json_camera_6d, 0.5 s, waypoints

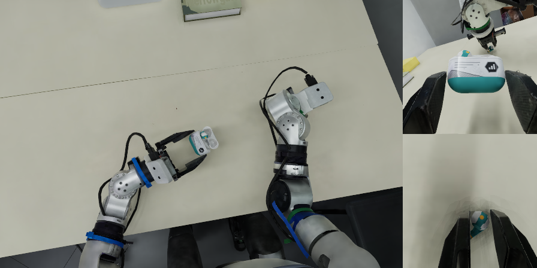R 257 -54 767, 51 3 86, 38 89 -26, 16. L -12 25 649, 87 -47 14, 45 88 15, 53. Camera 747, 0 -25 -97
{"right": {"position": [0.257, -0.054, 0.767], "rotation": [0.768, -0.465, -0.441, 0.385, 0.885, -0.262], "gripper": 0.016}, "left": {"position": [-0.012, 0.025, 0.649], "rotation": [0.192, 0.074, -0.979, 0.447, 0.881, 0.155], "gripper": 0.053}}

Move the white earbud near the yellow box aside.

{"right": {"position": [0.254, -0.059, 0.763], "rotation": [0.765, -0.458, -0.453, 0.390, 0.889, -0.240], "gripper": 0.010}, "left": {"position": [-0.012, 0.025, 0.649], "rotation": [0.193, 0.075, -0.978, 0.447, 0.881, 0.156], "gripper": 0.013}}
